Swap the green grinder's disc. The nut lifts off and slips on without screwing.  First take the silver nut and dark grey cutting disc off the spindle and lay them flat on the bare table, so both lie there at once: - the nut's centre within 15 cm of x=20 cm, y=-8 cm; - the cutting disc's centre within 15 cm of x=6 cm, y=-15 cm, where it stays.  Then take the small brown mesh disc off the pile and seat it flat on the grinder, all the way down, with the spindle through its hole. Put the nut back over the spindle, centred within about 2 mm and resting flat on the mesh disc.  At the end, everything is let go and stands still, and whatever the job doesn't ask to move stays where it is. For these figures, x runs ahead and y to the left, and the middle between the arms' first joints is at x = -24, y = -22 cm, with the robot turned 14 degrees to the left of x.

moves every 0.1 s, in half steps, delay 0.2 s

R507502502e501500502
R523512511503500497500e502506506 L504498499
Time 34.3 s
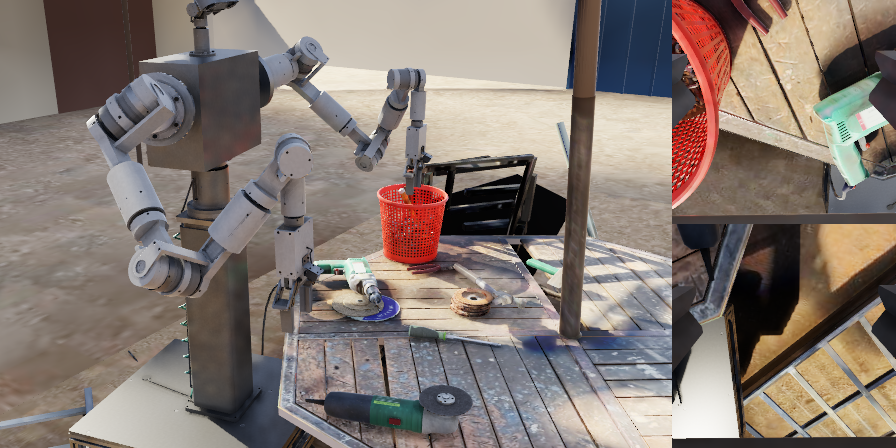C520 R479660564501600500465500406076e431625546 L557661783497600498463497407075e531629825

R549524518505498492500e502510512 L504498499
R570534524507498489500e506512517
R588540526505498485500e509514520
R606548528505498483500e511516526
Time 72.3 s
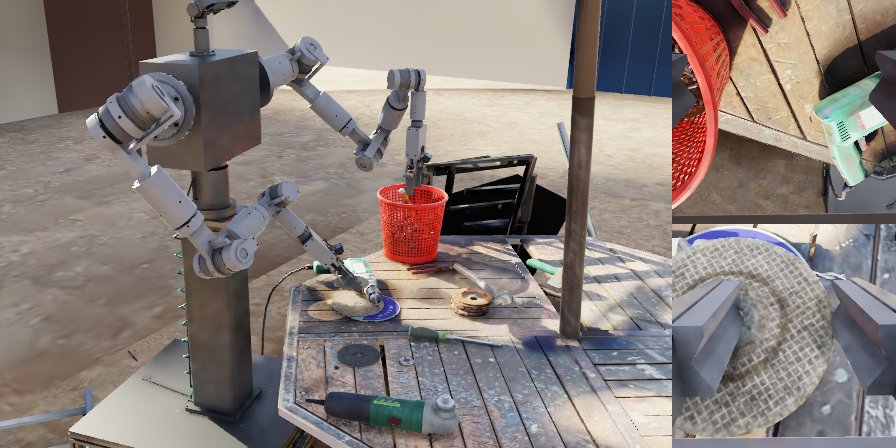C520 R512702704565574516523501403042e427650621 L557661783497600498463497407075e531629825

hold
hold
R512508479499502503500e500502489
R536532417499510509500e498508458
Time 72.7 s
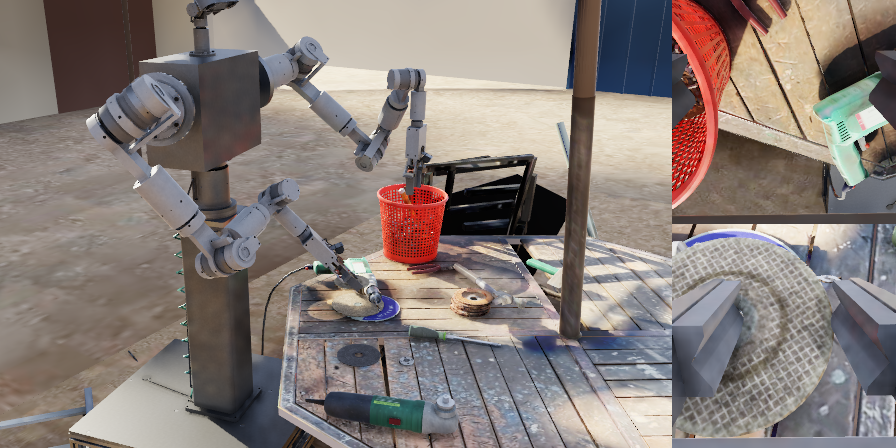C520 R513702704565574516523501403042e428650620 L557661783497600498463497407075e531629825

R568552333500520513500e490512414
R590558255502528512500e483512375
R599544195503532508500e473506353
R558520307501520504500e480500409
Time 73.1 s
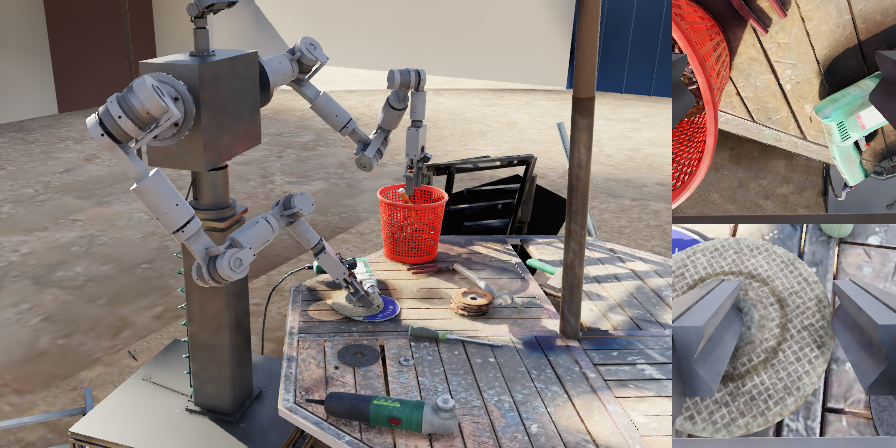C520 R523709680561578510513502401042e428651609 L557661783497600498463497407075e531629825

R553500292500520500500e480492407
R567474214500526494500e467482374
R545478288498522494500e477486413
R530464323497516492500e476482428
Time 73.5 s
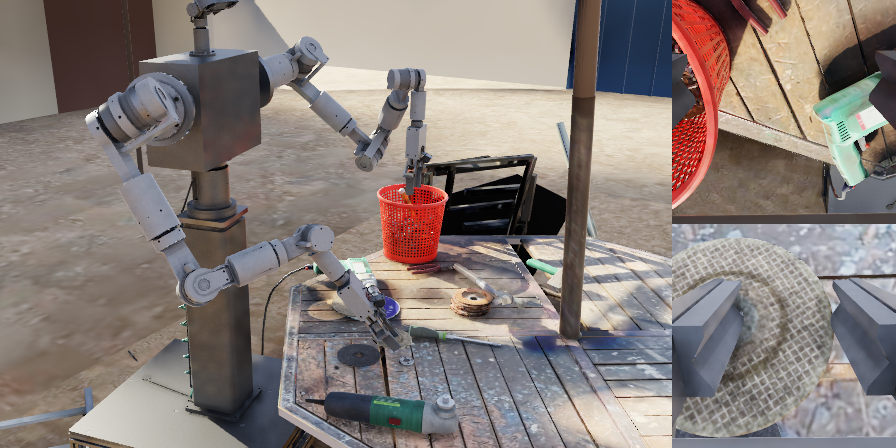C520 R538711629561579500496503400042e423651586 L557661783497600498463497407075e531629825

R533446301496514489500e473476418
R523454332495514491500e478478433
R506480439499506496500e491492476
R500496489
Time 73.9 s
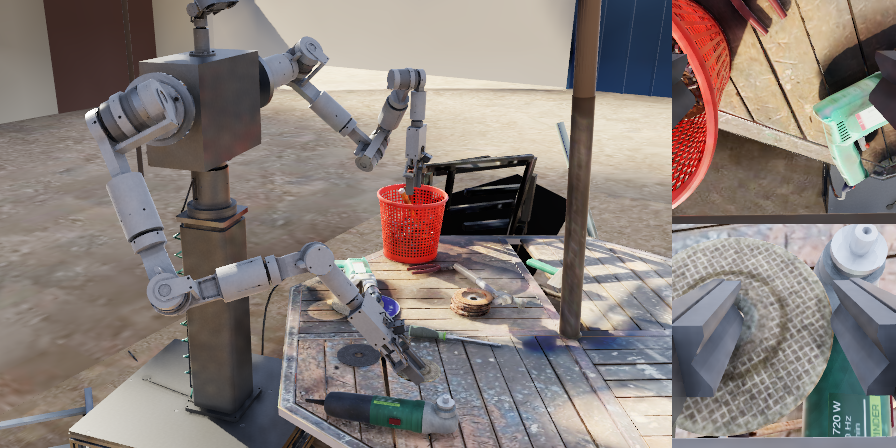C520 R545702586566575490484501401042e418646569 L557661783497600498463497407075e531629825

hold
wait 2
R507498491
R515498482
R517498477501498497500
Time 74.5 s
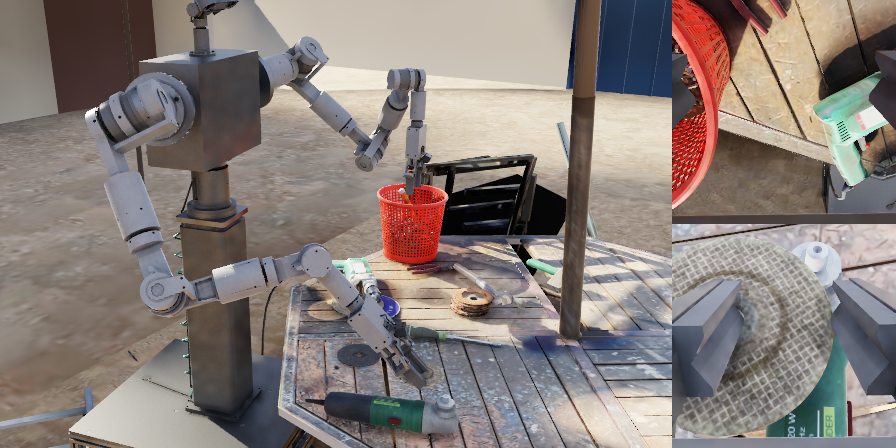C520 R545701582566574489483501402042e416645566 L557661783497600498463497407075e531629825

R512496485
R511498483
R516498479501500497500
R520496478
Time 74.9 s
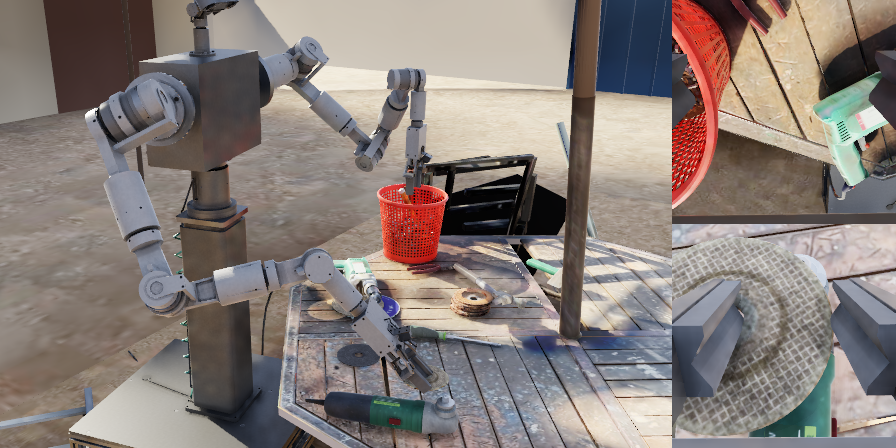C520 R548701578567574490484501401042e417644564 L557661783497600498463497407075e531629825

R510498486
R510498486
R513498483501500497500
R515496482
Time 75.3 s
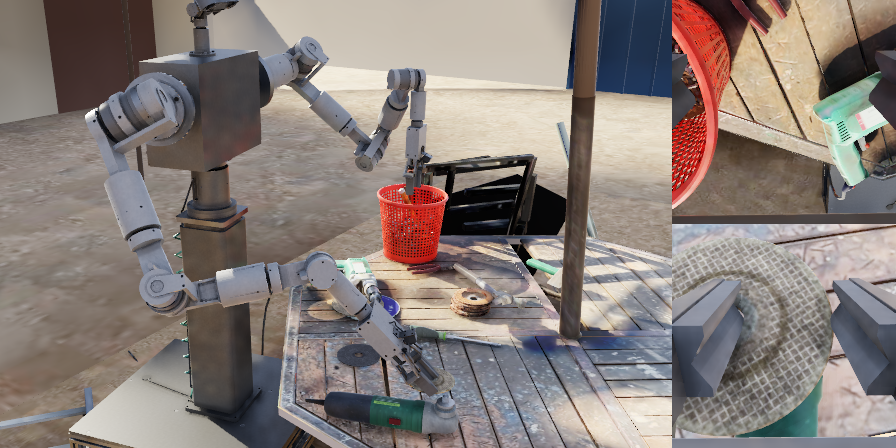C520 R551701575568573490484502401042e418643562 L557661783497600498463497407075e531629825

R514498485
R507498491
R505498492499498498500
R509498488
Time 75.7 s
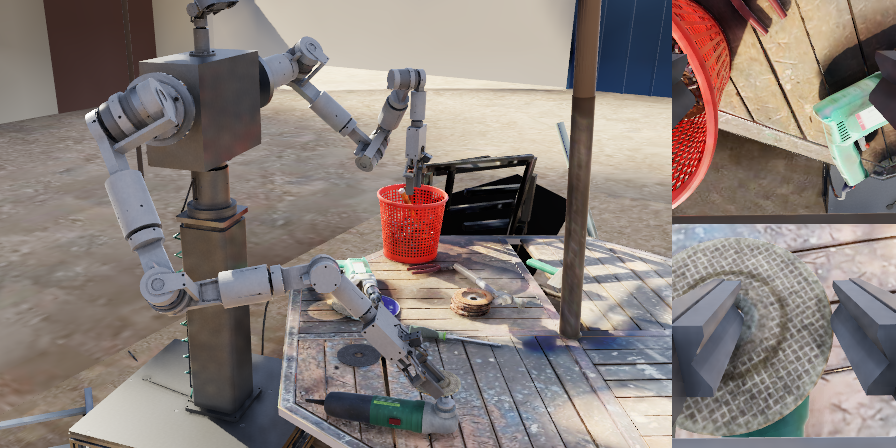C520 R553700572568572491484502401042e419642561 L557661783497600498463497407075e531629825

R509500488
R509498490501500497500
R507498491
R505498492
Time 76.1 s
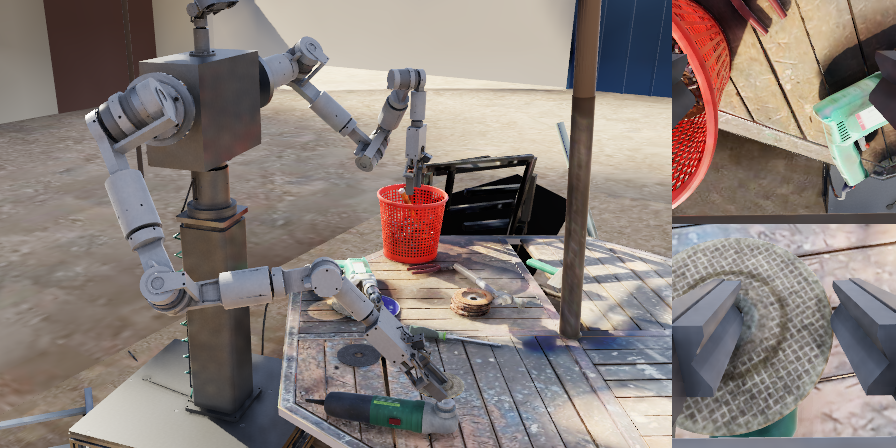C520 R555700570569571491485502401042e420641560 L557661783497600498463497407075e531629825

R505500492
R504500494
R503502497
R504504499
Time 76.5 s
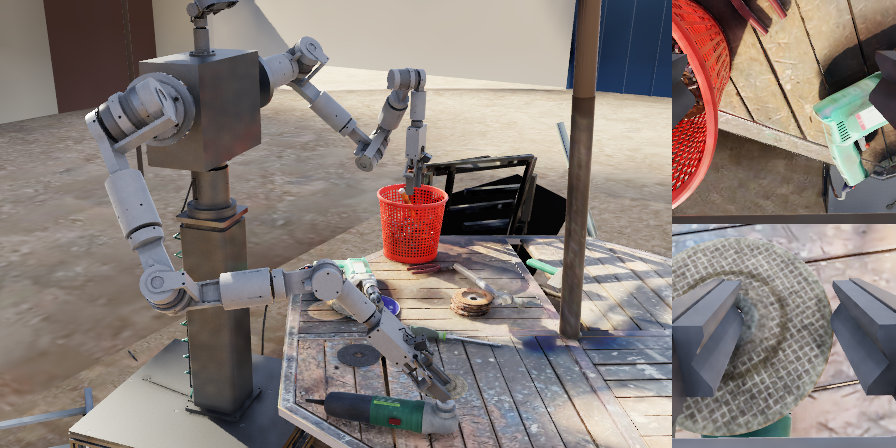C520 R556700568570571491485503401042e420641559 L557661783497600498463497407075e531629825

R504504499
R504504499
R504504499
R502504499
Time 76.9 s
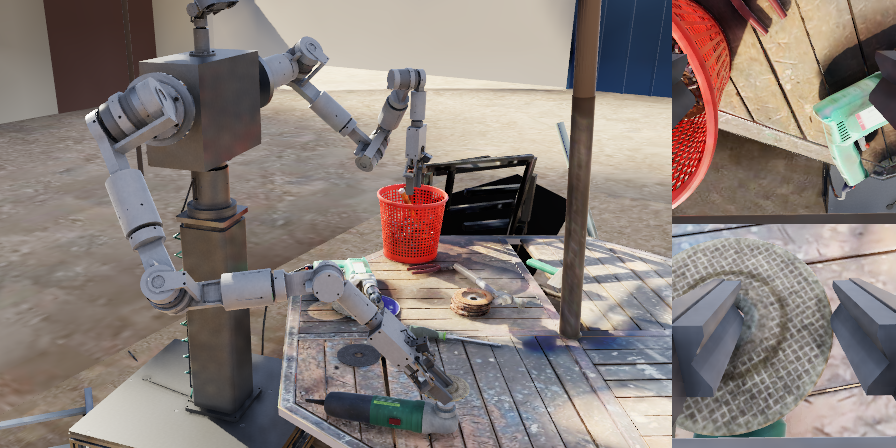C520 R557700567570571491485503401042e421641559 L557661783497600498463497407075e531629825

R500504500501502502500
R500504500
R500504500
hold
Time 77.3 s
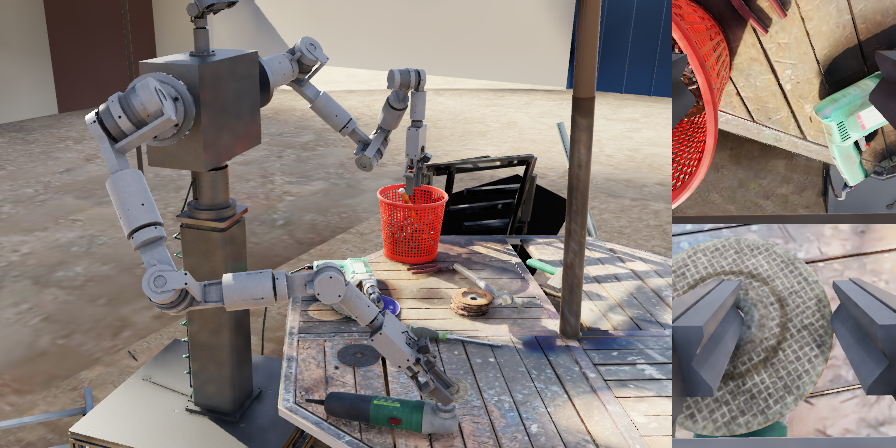C520 R557701567570571491484503401042e421641560 L557661783497600498463497407075e531629825

R500502500499500503500
R500504500
R500504500
R500504500
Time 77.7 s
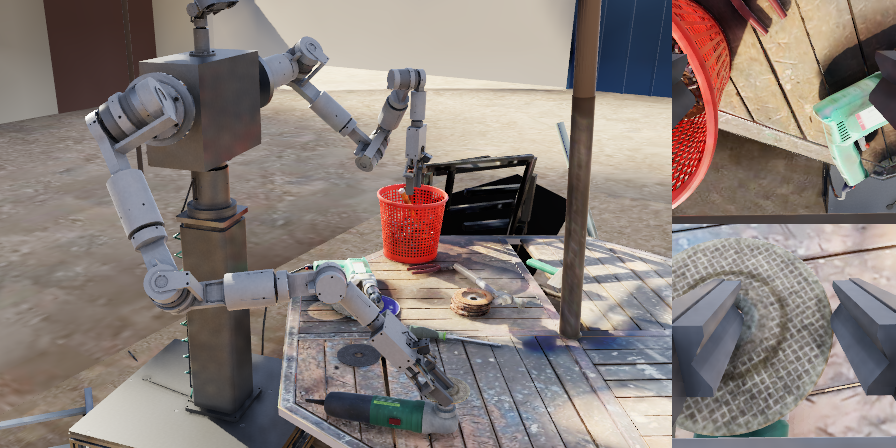C520 R557702567569572491484503401042e422641560 L557661783497600498463497407075e531629825

R500504500
R500504500
hold
hold
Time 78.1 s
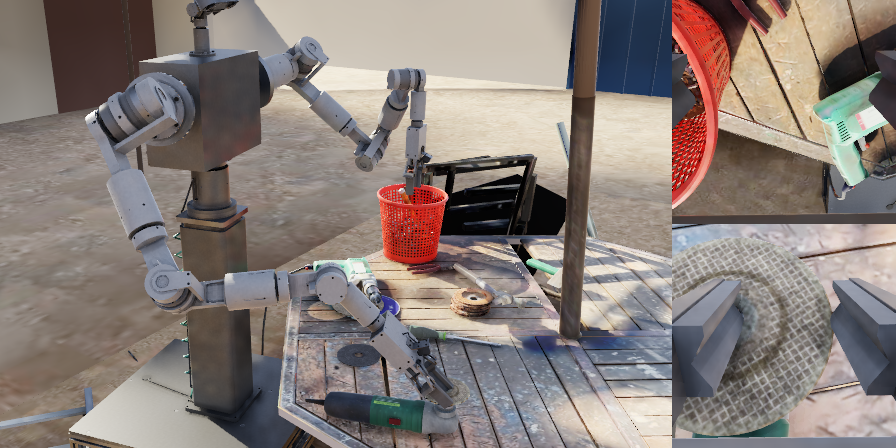C520 R557703567569572491484503401042e422641560 L557661783497600498463497407075e531629825

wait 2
R500502500499500503500
R502504499
R502504499
hold
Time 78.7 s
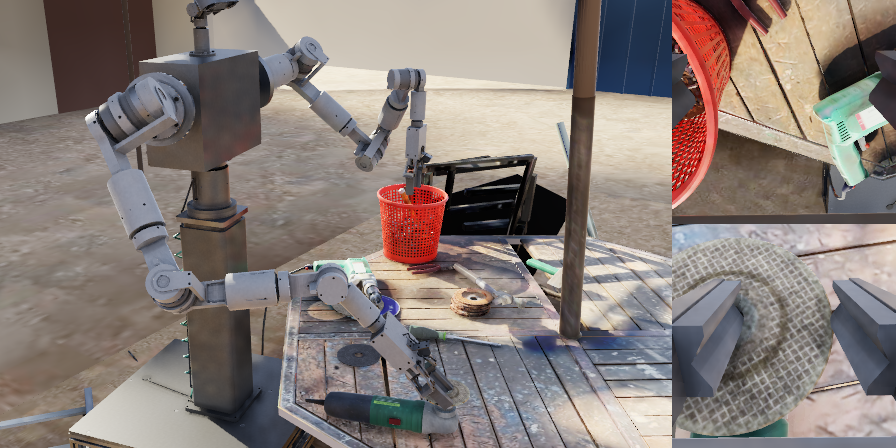C520 R557703567568573491484502401042e422641561 L557661783497600498463497407075e531629825

R500502500501502502500
R502504499
R502504499
R500504500499500503500
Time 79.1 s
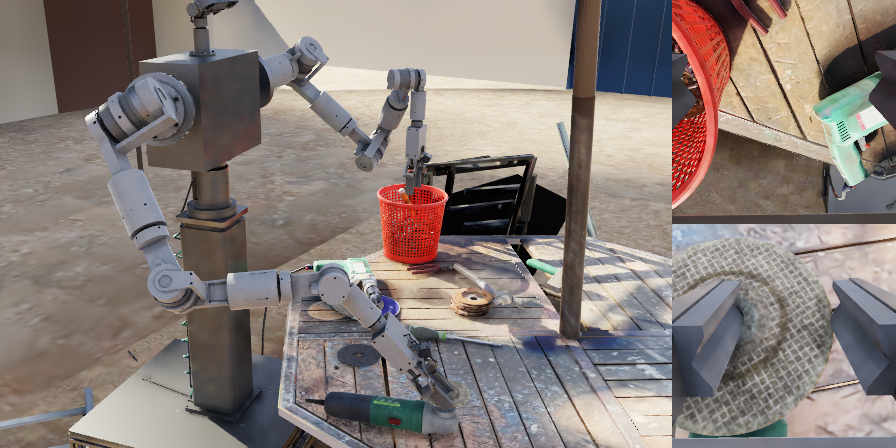C520 R557704567567573490483502401042e423641561 L557661783497600498463497407075e531629825

R500504500
R502500499
hold
hold
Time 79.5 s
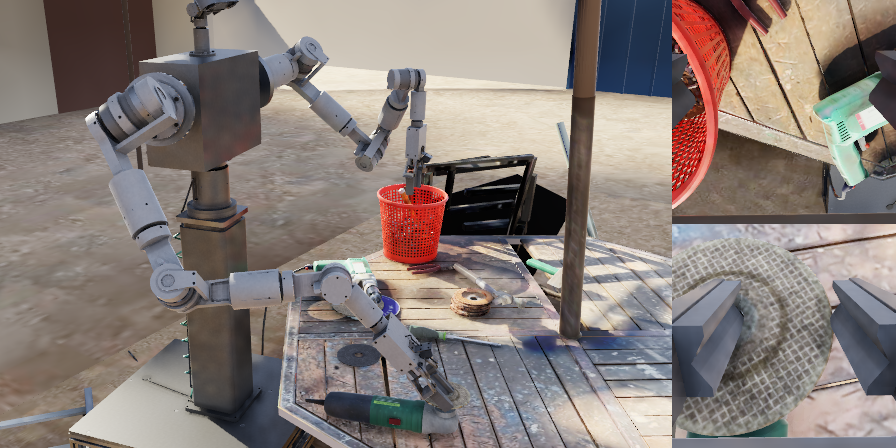C520 R558705567566574490483502401042e424641562 L557661783497600498463497407075e531629825

hold
R500500500500500500514
R500500500500500500509
R500500500500500500506
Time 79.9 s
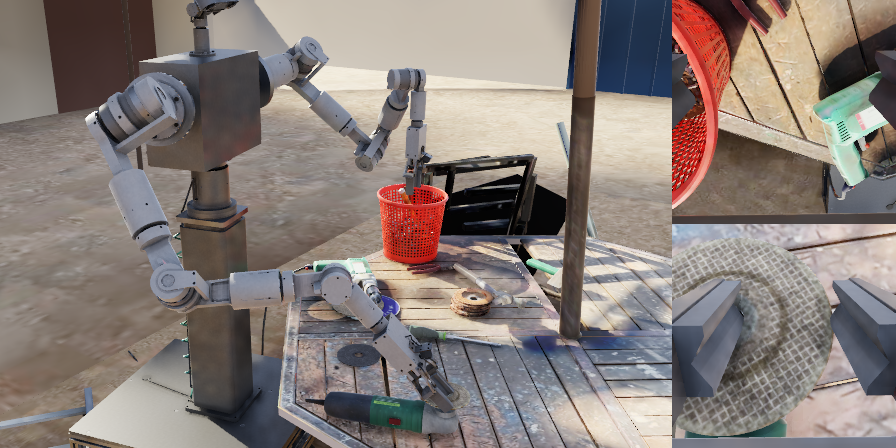C520 R558705567566574490483502401043e424641562 L557661783497600498463497407075e531629825

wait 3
R501494497
R501486497
R501484496
R503484497
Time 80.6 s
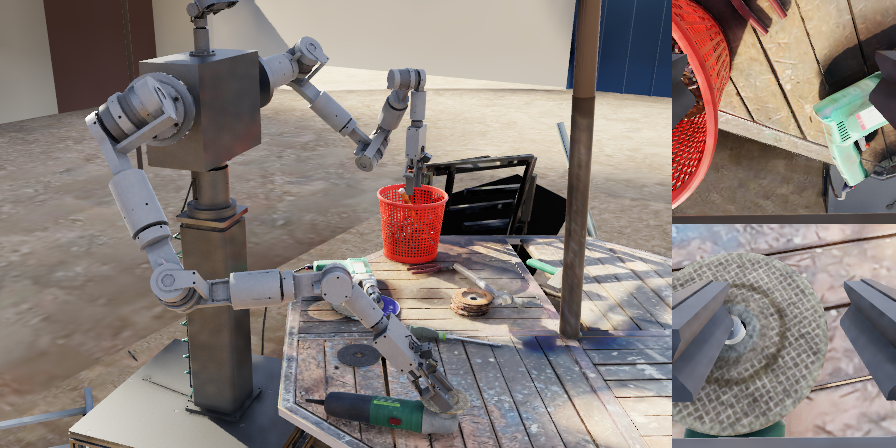C520 R558704567566574490483501401051e424641561 L557661783497600498463497407075e531629825

R501480497
R500474500
R500478500
R499478504
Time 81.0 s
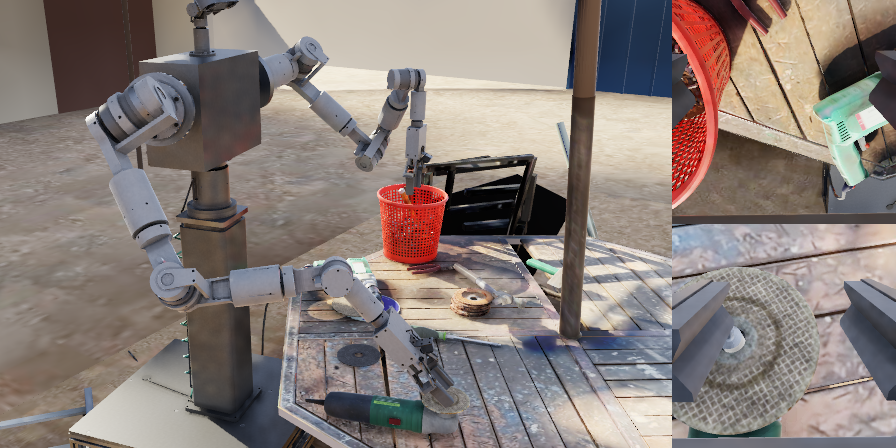C520 R558701566566574489483501401051e425640560 L557661783497600498463497407075e531629825

R498474507
R499472509
R500474511
R500474511
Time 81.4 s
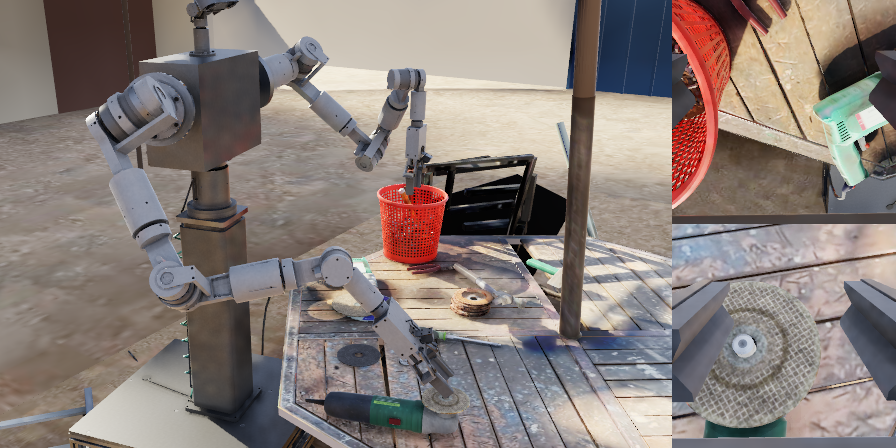C520 R557695568566574490483501401051e425639559 L557661783497600498463497407075e531629825

R498480507
R498480507
R498476507
R499472509
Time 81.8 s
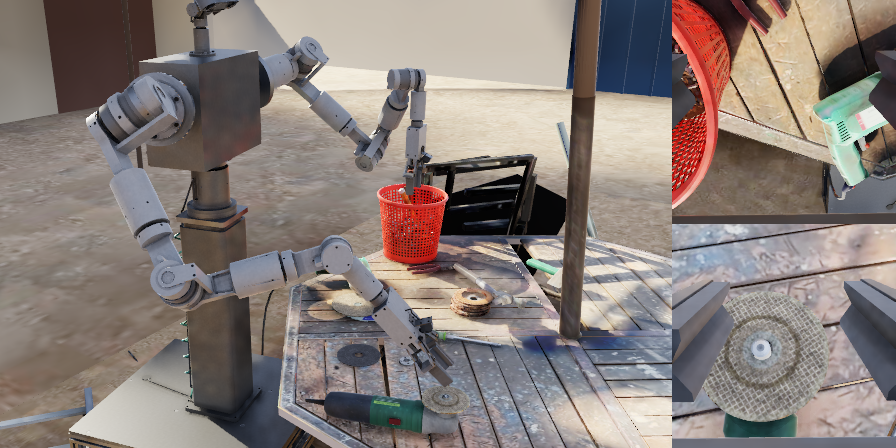C520 R557691570566574490484501401051e427638559 L557661783497600498463497407075e531629825

R499472509
R499474509
R498482507
R499492503
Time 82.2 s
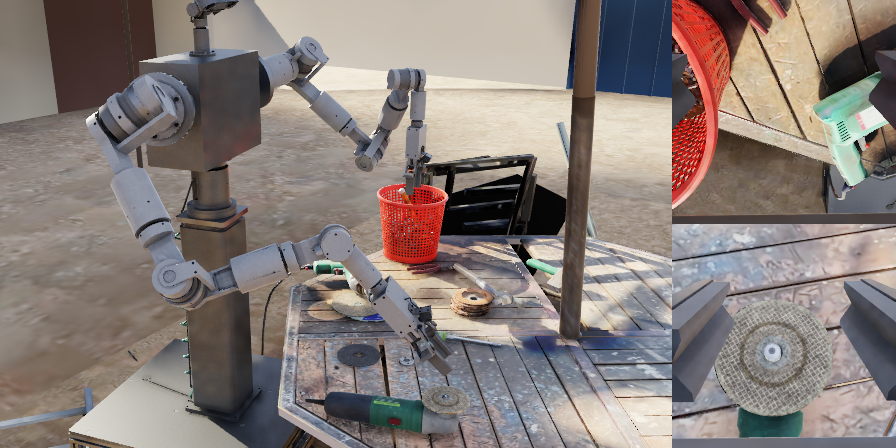C520 R557685572566574490484501401051e428638559 L557661783497600498463497407075e531629825

hold
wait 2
R500530542501494504500e507508519
R494602649503476514500e518528568
R476666770504456522500e529546621
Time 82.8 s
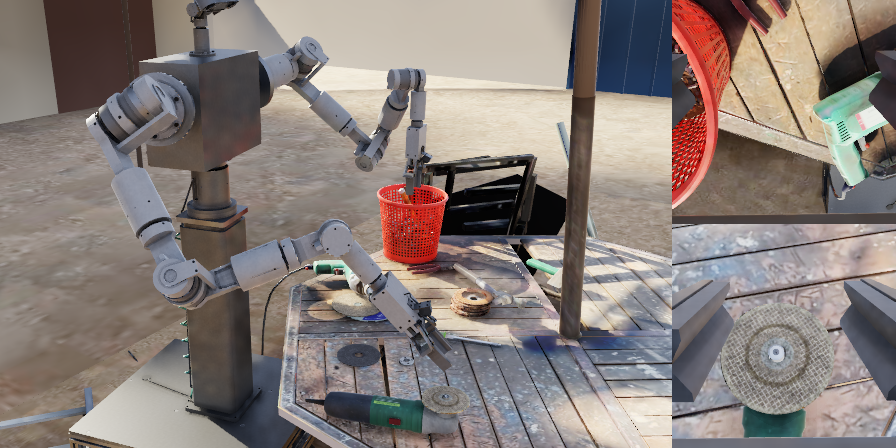C520 R557684573566574490484501401051e429638561 L557661783497600498463497407075e531629825

R479608690503470514500e518530585
R462596707502466512500e514524593
R441612755500454513500e514526616
R438586724502462510500e509518601
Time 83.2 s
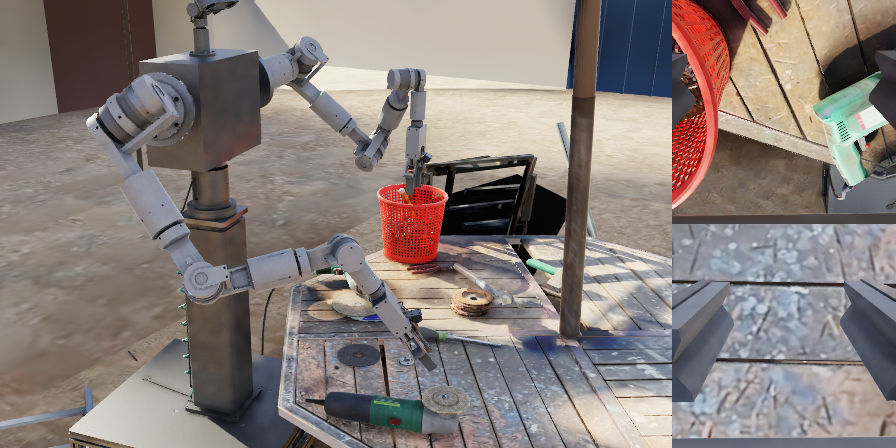C520 R553709614558582506507502400051e433644578 L557661783497600498463497407075e531629825

R476530592501486504500e505506543
R495504517
R500500500
hold
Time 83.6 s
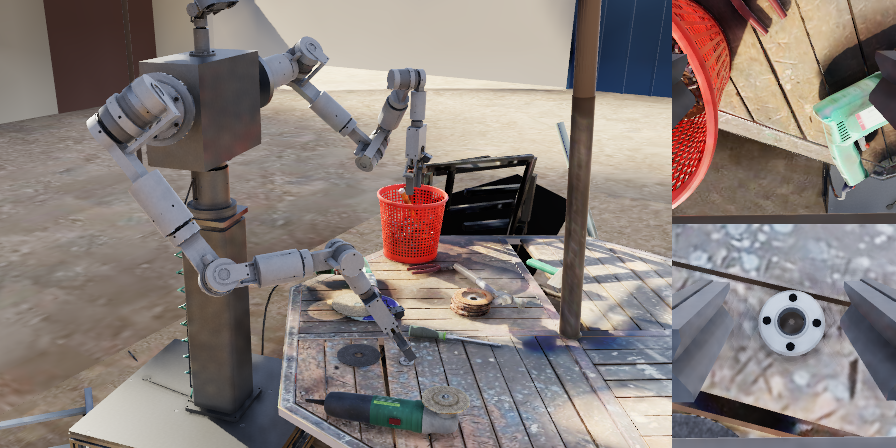C520 R544723647550585517526504404051e434647593 L557661783497600498463497407075e531629825

hold
R501502502
hold
R501504502498500501500
R501504502
R501504504
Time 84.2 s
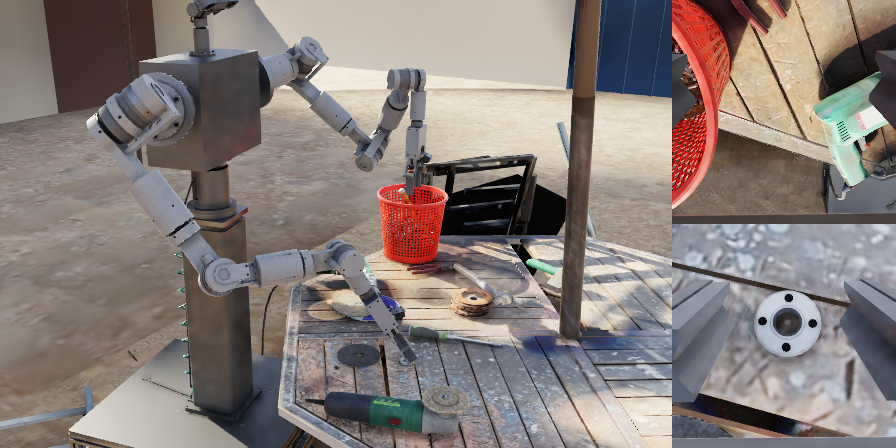C520 R544724647550585517526503404051e435647593 L557661783497600498463497407075e531629825

hold
R500502500
R500504500498500501500
R503504501
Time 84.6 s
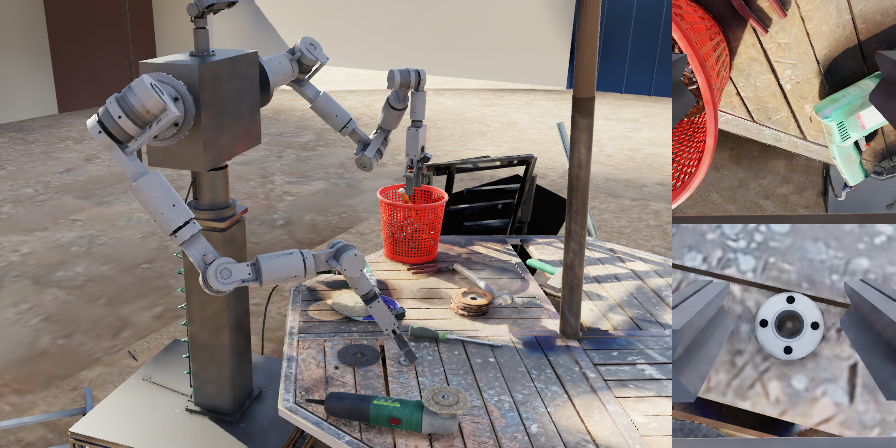C520 R545724647550585516526503404051e435647594 L557661783497600498463497407075e531629825

R501504502
R500504500
hold
hold
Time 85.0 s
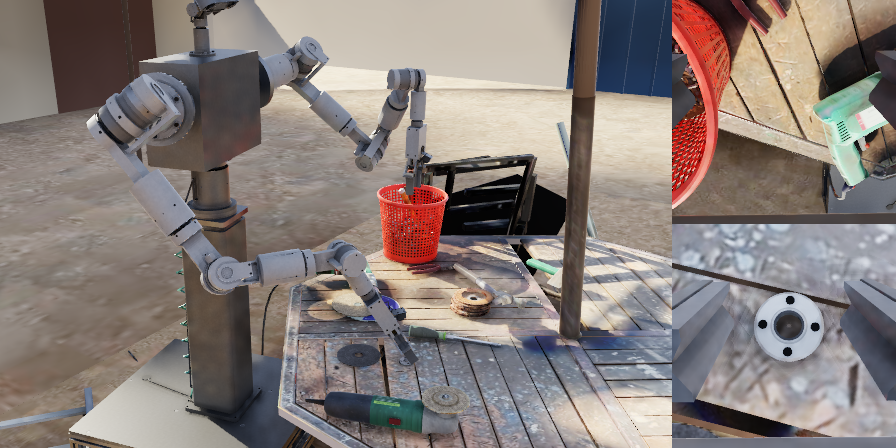C520 R545725647550585516526502403051e436647594 L557661783497600498463497407075e531629825

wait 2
R500504500499500503500
R498506501
R500506500
R500508500
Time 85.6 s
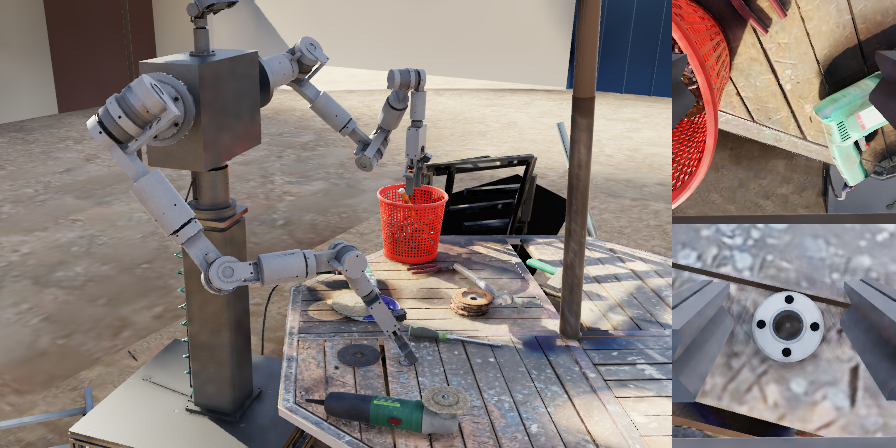C520 R545726647549586515526502403051e436647595 L557661783497600498463497407075e531629825

R500508500498500501500
R500508500
R500508500498500501500
R497508499
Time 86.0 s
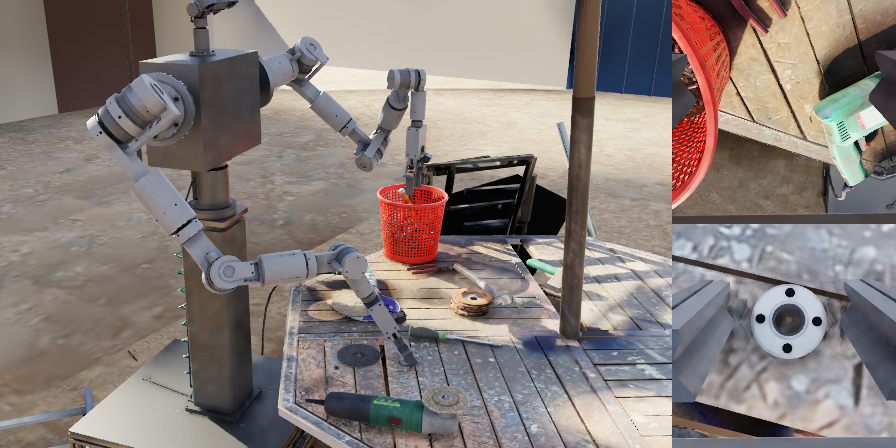C520 R545727647549586515526502403051e436647595 L557661783497600498463497407075e531629825

R498504501498500501495
R500500500498500501495
R500500500500500500492
R500500500500500500492
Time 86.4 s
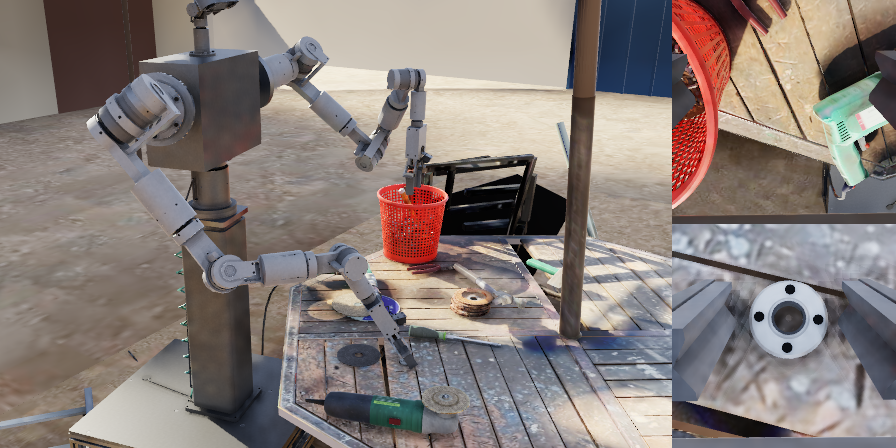C520 R545728647549586514526501403048e436647596 L557661783497600498463497407075e531629825

R500500500501500502492
R500500500500500500492
R499500498500500500492
R500500500500500500492
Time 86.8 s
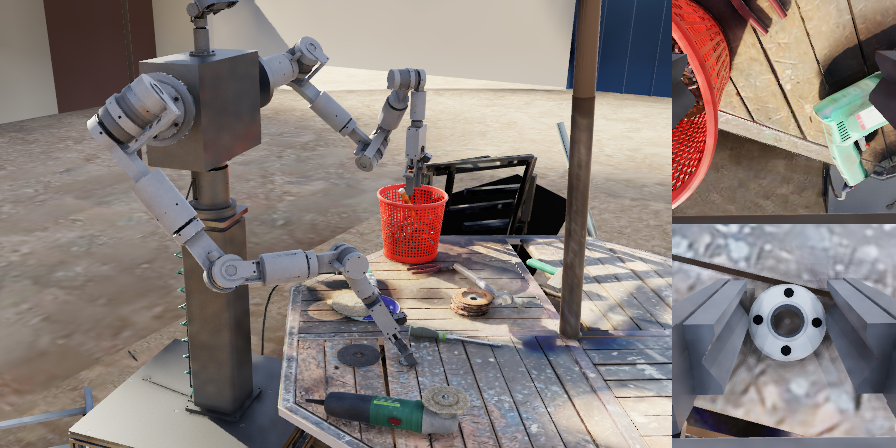C520 R545728647548586514526501403037e437646596 L557661783497600498463497407075e531629825

R500500500500500500495
R500500500500500500495
R501494497500500500506
R501486496
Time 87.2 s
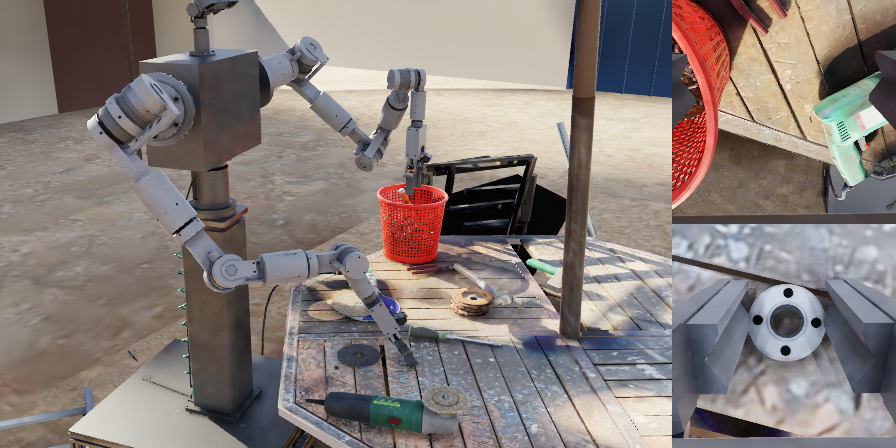C520 R545728647548586514526501403035e437646596 L557661783497600498463497407075e531629825

R501482496
R502480495
R501488497
hold
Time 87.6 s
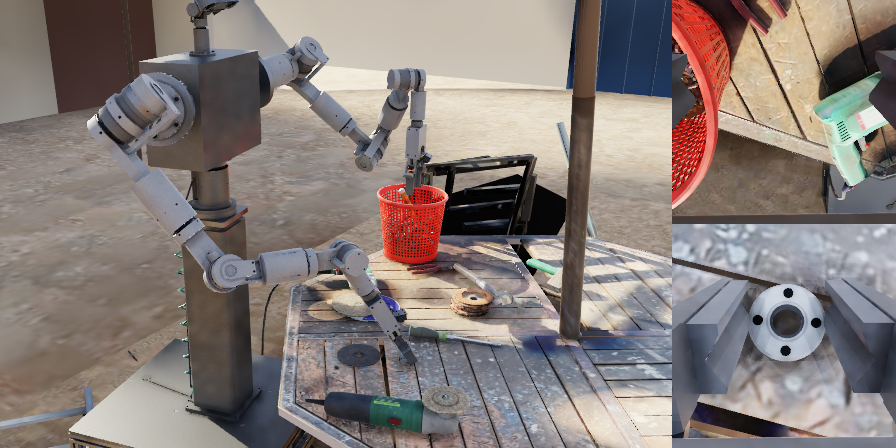C520 R545726646548587513526500404035e437646595 L557661783497600498463497407075e531629825

hold
hold
R519476434500512500500e504494469
R550414295502536499500e505478402
R562354195502550495500e500460353
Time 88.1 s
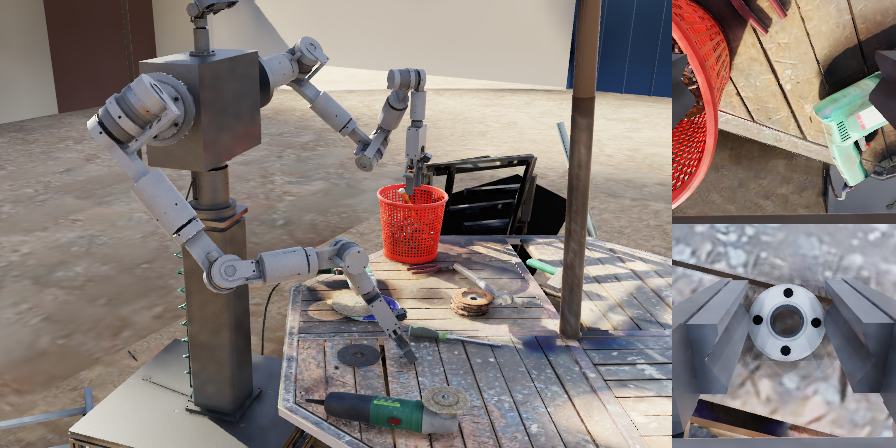C520 R545724644548587513525501403035e437646592 L557661783497600498463497407075e531629825

R536402304501530496500e497472403
R514434385501516496500e494480441
R503464444501508497500e493490469
R502486471
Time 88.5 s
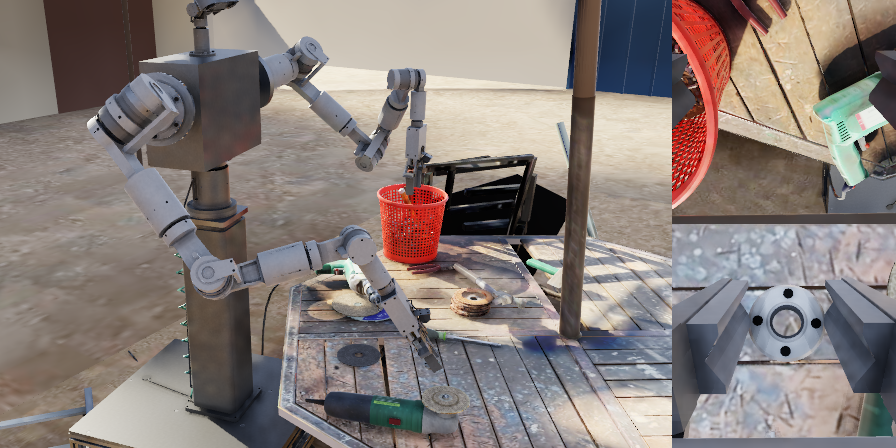C520 R554703601553585502500502400035e438640574 L557661783497600498463497407075e531629825

hold
hold
hold
R510502456501508497500e497496486
